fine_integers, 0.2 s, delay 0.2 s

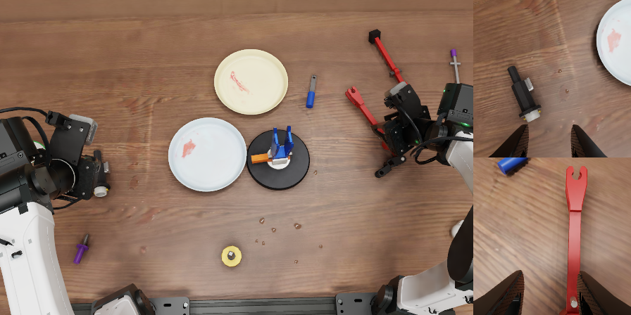R 389 -280 84, 50 38 -78, 56 -83 -5, 38. L 271 317 211, 48 -11 -87, -27 -96 -3, 30. Camera 36 40 917, 32 1 -95, -2 -100 -1
38906,-28033,8354,-26419,-7796,-9147,3770,27087,31735,21149,29640,-4159,7920,2985

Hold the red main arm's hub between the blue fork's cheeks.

38922,-29779,7205,-27182,-7672,-8763,3800,26870,32603,21126,30071,-3544,7786,3080
